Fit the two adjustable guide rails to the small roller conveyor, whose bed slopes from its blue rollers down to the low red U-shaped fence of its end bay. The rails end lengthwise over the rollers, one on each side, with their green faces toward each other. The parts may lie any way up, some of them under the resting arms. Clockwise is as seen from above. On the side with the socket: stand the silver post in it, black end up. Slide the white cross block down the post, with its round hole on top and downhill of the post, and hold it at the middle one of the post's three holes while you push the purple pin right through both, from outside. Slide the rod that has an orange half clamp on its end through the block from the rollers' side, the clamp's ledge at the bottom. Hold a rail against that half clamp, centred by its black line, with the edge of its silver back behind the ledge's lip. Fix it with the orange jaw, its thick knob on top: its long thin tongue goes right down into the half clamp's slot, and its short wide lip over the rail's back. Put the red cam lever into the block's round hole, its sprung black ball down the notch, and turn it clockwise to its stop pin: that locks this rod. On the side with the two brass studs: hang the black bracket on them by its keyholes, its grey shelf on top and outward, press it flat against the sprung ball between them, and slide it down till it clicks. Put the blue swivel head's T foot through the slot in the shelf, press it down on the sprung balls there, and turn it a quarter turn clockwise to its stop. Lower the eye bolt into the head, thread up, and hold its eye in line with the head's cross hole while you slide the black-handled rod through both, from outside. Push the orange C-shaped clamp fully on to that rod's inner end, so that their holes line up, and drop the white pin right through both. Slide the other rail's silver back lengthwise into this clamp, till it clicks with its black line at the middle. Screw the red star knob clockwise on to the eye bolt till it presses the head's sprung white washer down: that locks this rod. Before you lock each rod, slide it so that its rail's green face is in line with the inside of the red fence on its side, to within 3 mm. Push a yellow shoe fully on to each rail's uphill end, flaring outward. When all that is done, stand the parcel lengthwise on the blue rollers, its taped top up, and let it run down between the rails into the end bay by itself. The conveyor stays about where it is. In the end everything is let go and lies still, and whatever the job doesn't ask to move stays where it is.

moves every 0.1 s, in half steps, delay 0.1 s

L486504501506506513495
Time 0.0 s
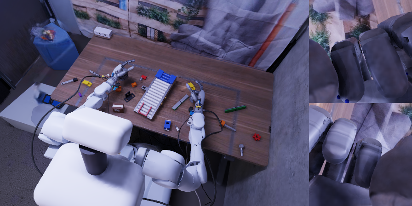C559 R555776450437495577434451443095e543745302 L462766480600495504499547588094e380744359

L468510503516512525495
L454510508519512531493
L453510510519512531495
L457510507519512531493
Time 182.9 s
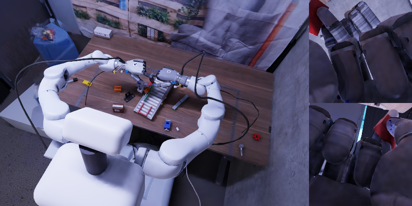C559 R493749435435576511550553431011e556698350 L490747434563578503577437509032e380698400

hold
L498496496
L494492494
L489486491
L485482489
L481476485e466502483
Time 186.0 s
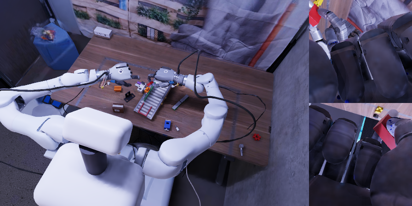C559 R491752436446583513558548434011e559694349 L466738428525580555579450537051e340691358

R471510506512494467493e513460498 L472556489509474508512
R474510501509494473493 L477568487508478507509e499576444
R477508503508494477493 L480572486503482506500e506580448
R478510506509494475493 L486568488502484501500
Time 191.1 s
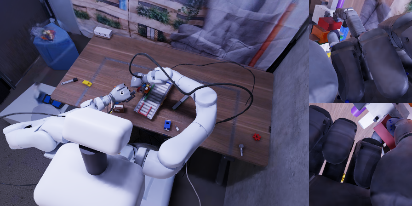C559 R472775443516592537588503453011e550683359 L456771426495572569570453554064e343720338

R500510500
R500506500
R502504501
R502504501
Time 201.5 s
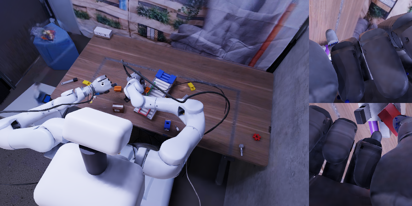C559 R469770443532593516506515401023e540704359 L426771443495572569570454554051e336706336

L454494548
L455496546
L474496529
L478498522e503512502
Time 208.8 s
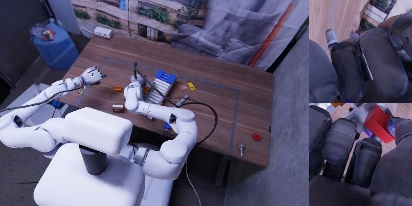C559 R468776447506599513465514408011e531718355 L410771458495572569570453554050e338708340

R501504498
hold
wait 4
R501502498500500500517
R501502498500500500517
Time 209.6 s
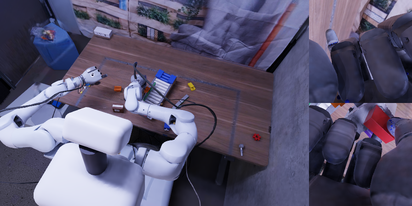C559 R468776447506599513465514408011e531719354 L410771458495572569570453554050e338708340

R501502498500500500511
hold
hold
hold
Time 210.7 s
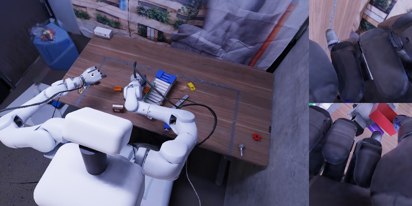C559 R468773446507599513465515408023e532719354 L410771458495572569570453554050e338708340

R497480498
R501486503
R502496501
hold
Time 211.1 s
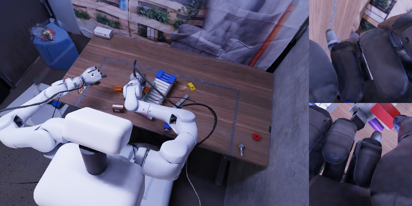C559 R468770446506599513465514408023e532718354 L410771458495572569570453554050e338708340

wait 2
R500474500500492496506
R500452500500482491506
R501428503505470487510
R503422499504466484507e555454501
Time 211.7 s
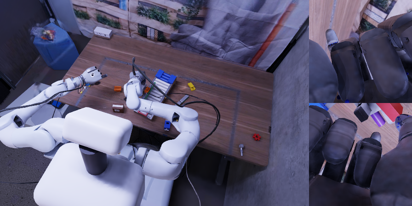C559 R468765445509599514474516405029e536714355 L410771458495572569570453554050e338708340

R503422499504466484508
R502428501504466484506
R502438501504464484507
R503446502506464485505
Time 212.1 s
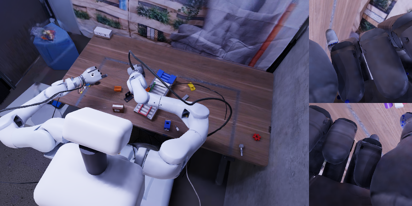C559 R468752444517597519500519402039e546705355 L410771458495572569570453554050e338708340

R504460500506466485507
R504470500504466484505
R503480499503464483506
R504484500504466484500
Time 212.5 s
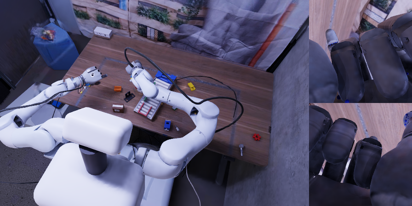C559 R468746443522594526528520406046e554698353 L410771458495572569570453554050e338708340

R506492501504466484505
R506500501504466484500
R507510499504466481500
R507516499504466481500
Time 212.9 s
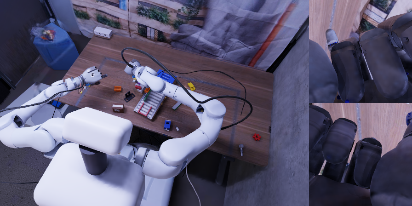C559 R468745443525590535553518417051e558691351 L410771458495572569570453554050e338708340

R507528499503466483500
R509536500503466483500
R508552498503466483500
R505562499503466483500
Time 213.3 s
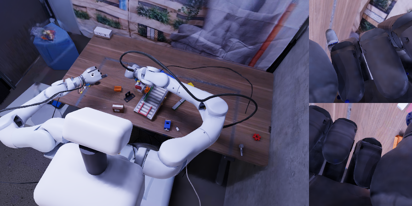C559 R468750442525586544574513433051e559688352 L410771458495572569570453554050e338708340

R505570496500470484500
R504564498501476487500
R504554498501480489500
R502538497499486493500
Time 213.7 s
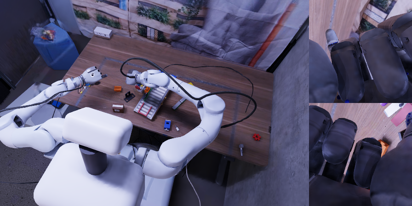C559 R469762442524583551586506450051e557688353 L410771458495572569570453554050e338708340

R501530498499490495500
R500526500500492496500
R501526498500492496500
R500524496499492497500
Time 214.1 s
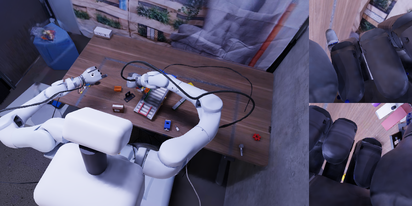C559 R469767442523582553590503456051e555688354 L410771458495572569570453554050e338708340

R500522496499494497500
R499520497499494497500
R498520496499494497500
R499520497499494497500
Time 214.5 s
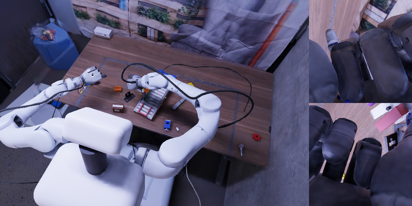C559 R469771442522581554592501460051e554689355 L410771458495572569570453554050e338708340

R499514497
R499508497
R499504497
R499504497
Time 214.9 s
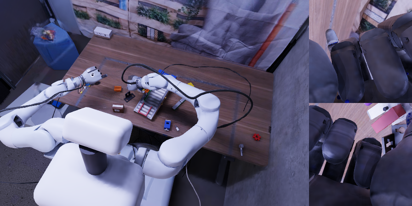C559 R469773442522581555593500462051e553689356 L410771458495572569570453554050e338708340

R499504497
R499504497
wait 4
R503504506
R506506513503500499500
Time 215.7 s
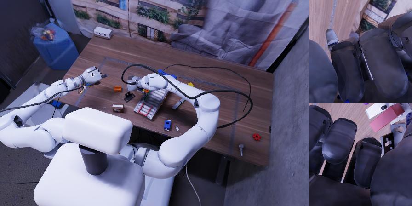C559 R469774442522581555593500463051e553689356 L410771458495572569570453554050e338708340

R509508517
R504506509
R503504511
R505504512503500499500
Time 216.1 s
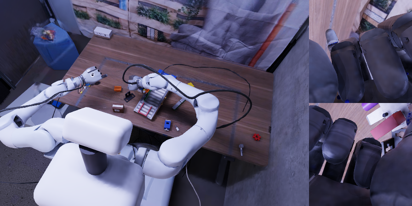C559 R470775444522580555593500463051e553690356 L410771458495572569570453554050e338708340

R506504510
R503504506
R502502508
R503502506
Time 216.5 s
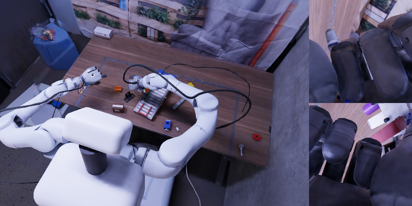C559 R471775445522580556593500463051e552690356 L410771458495572569570453554050e338708340

R503500502
R500500500501500498460
R500500500500500500460
R500500500500500500469
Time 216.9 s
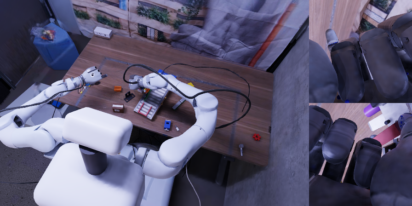C559 R471776446523579557593500463035e552690357 L410771458495572569570453554050e338708340

R500500500500502500469
R500498500500502500469
hold
hold
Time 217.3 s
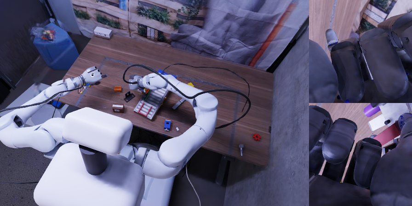C559 R471776446523579557593500462035e552690356 L410771458495572569570453554050e338708340

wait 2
R502500501502512501490
R502502501503526502490
R502502501502530504490
R502502501501530505490
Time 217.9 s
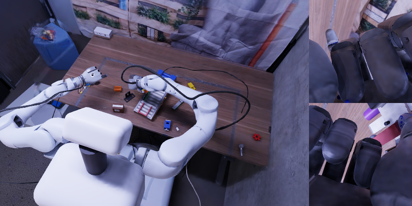C559 R471776446529579554588501452035e552693355 L410771458495572569570453554050e338708340

R502502501501530505490
R502502501502530504490
R502502501501518503490
R500502500499506502490
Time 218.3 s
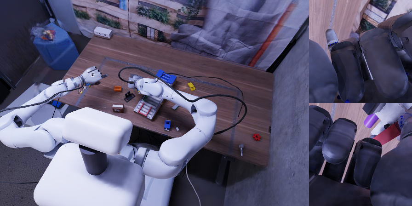C559 R471776447537579549576504436035e552697354 L410771458495572569570453554050e338708340

hold
hold
hold
R501502498500500500518
R501502498500500500518
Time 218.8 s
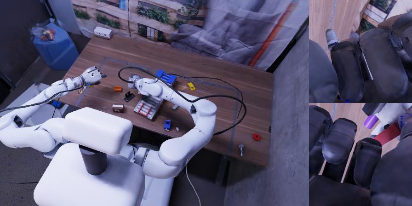C559 R471776447537579548575505434035e552698354 L410771458495572569570453554050e338708340

R500502500500500500515
hold
hold
hold
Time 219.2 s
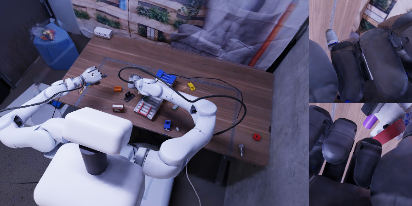C559 R471776446537579548575504434047e552698354 L410771458495572569570453554050e338708340

hold
R499498497
R496496495
R490494490
R489492487
R490494490
R493494492
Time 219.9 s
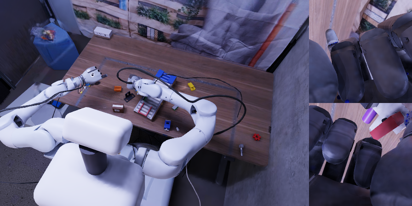C559 R470775445537579548575504434047e552698354 L410771458495572569570453554050e338708340

R493494489
R491492488
R491494488
R493494492
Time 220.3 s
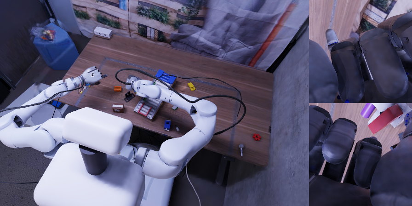C559 R468774443537579548575504434047e552698354 L410771458495572569570453554050e338708340

R496496495
R500498500
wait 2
R485482494497502501500
R471466486494504503500
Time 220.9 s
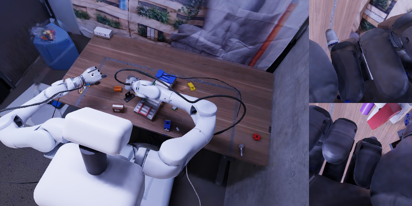C559 R468774441538580547575504434047e552698354 L410771458495572569570453554050e338708340

R446468478492506507500
R436484475491508508500
R449498476493504505500
R467528481494502503500
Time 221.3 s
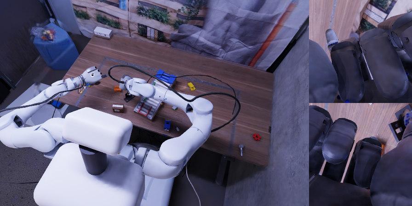C559 R459770437537584540572502430047e547699357 L410771458495572569570453554050e338708340

R477550487
R480560486495502501500
R485550487
R491538492
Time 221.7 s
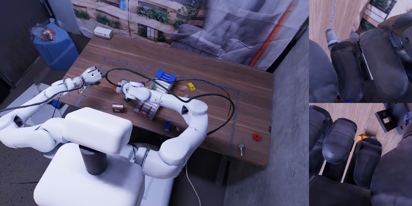C559 R454778434536586537571501429047e544703357 L410771458495572569570453554050e338708340

R493532496499502502500
R494530494
R495524497
R496520495
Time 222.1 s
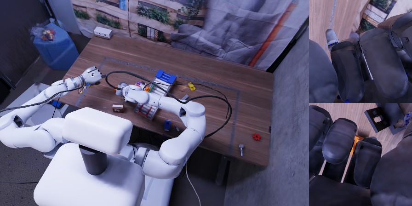C559 R453784434536586536570501429047e542706357 L410771458495572569570453554050e338708340

R497516498
R497516498498500499500
R497516498
R497514498
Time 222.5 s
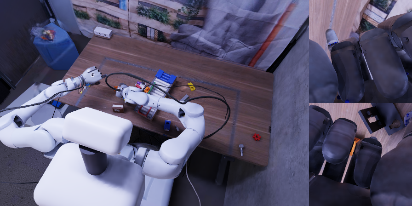C559 R452787433536586535570500428047e540708357 L410771458495572569570453554050e338708340

R498510496
hold
hold
hold
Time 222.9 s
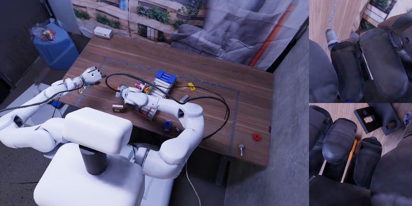C559 R452789433536586535570500429047e540708357 L410771458495572569570453554050e338708340

hold
R495508518500502500491
R494518535499502502491
R495522541499502502486
R497520542500504500491
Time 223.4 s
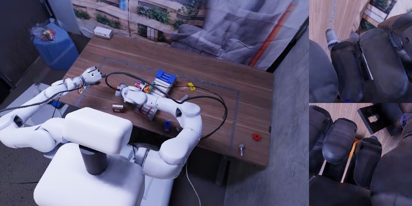C559 R451791437536587535570500428037e537709358 L410771458495572569570453554050e338708340

R496522539500504500488
R497524537500502500492
R505526528498502499494
R509526517
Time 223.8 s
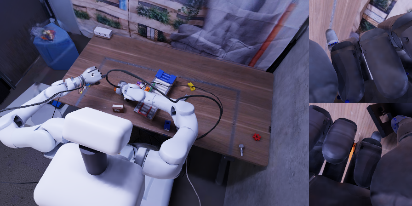C559 R450795444536587535569501427020e531710360 L410771458495572569570453554050e338708340

R509524508
R509520505
R511520501
R511520497
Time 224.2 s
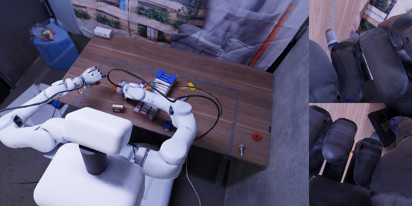C559 R451799447536587534568501427017e528710360 L410771458495572569570453554050e338708340

R503506499
hold
R500502500500500500484
R500502500500500500484
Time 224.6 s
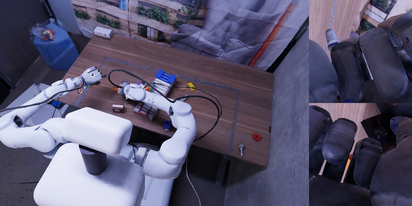C559 R452800447537587534568500427017e528711360 L410771458495572569570453554050e338708340

hold
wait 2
R500496500
R500494500
R500486500
